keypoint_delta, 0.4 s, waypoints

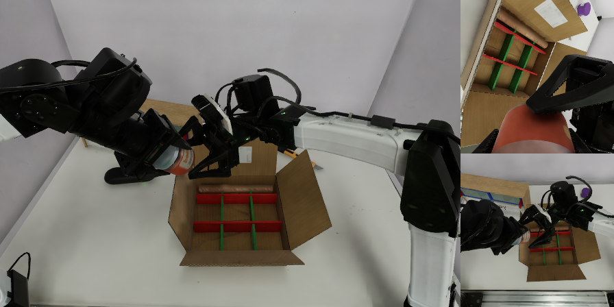R -79 361 386, -84 11 -53, 54 0 -84, 87. L -95 361 387, 53 76 38, 66 -65 38, 59. Camera 678, 1 67 74, 100 -2 0

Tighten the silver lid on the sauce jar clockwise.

R496501502497501509498502499 L500500500473526485526474516
